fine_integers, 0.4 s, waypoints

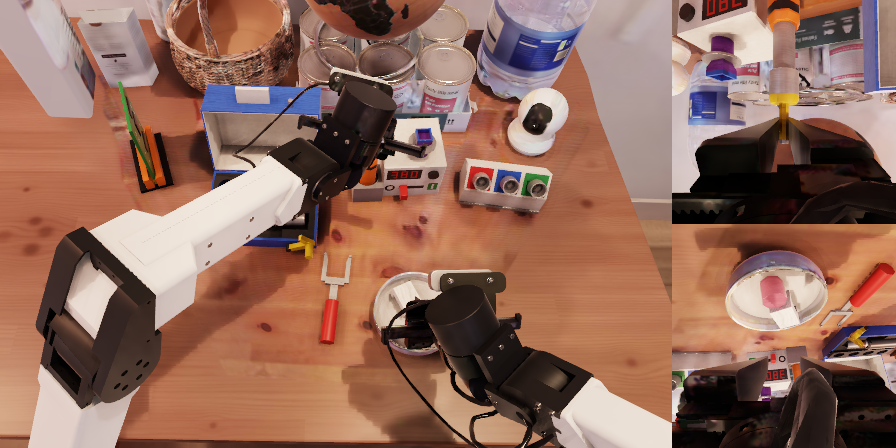R 267 -126 110, 69 19 -70, -14 98 12, 31. L 512 -46 185, 82 -25 -51, 29 96 0, 8. Camera 4 -3 778, 49 1 -87, 3 -100 1
26746,-12606,11017,-1117,23515,2156,3112,51238,-4614,18546,3133,20841,-1732,777

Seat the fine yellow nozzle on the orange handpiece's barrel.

26769,-12619,11043,-1074,23502,2162,2982,51258,-4616,17400,3105,20782,-1772,0
